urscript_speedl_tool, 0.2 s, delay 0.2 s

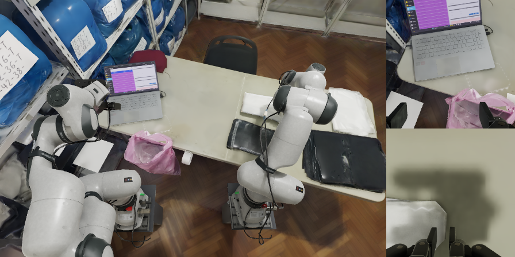R 667 1123 762, 4 100 1, 94 -4 -34, 20. L -396 777 508, -2 88 47, 100 2 0, 89. Camera 1160, 0 89 46, 100 0 0

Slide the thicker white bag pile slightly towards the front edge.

speedl(in_tool([-0.003, -0.002, -0.002, -0.01, 0.01, -0.01]), a=5) # right
rq_move(155) # right
speedl(in_tool([0.000, 0.000, 0.000, 0.00, 0.00, 0.00]), a=5) # left
rq_move(0) # left
